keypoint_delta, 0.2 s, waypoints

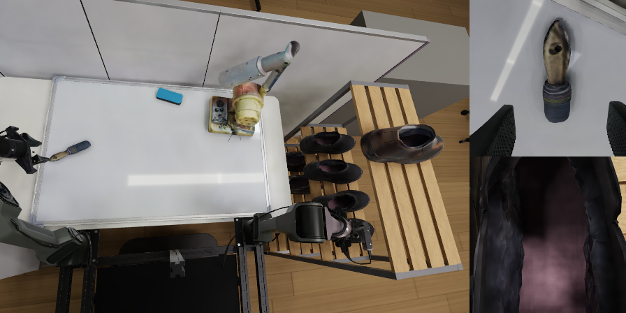R 661 925 24, 54 84 1, 3 -1 -100, 75. L -443 952 269, 32 92 21, -53 -1 85, 55. Camera 1057, 23 93 30, 97 -24 0

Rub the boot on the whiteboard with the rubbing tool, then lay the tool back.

R515524499496503462493504542 L500500500503500497498500504
